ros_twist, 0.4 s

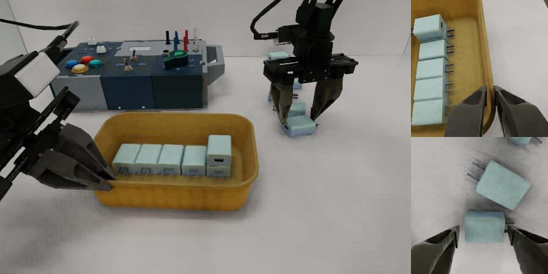R 336 -170 33, -1 0 -100, 27 -96 0, 56. L 143 124 59, -2 -72 -69, -98 16 -13, 6. Camera -101 -9 310, 80 2 -60, 1 -100 -2

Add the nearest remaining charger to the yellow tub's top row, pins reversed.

right_twist: {linear: {x: -0.003, y: -0.001, z: 0.037}, angular: {x: 0.00, y: 0.00, z: 0.00}}
right_gripper: {position: 0.037}
left_twist: {linear: {x: 0.000, y: 0.000, z: 0.000}, angular: {x: 0.00, y: 0.00, z: 0.00}}
left_gripper: {position: 0.000}
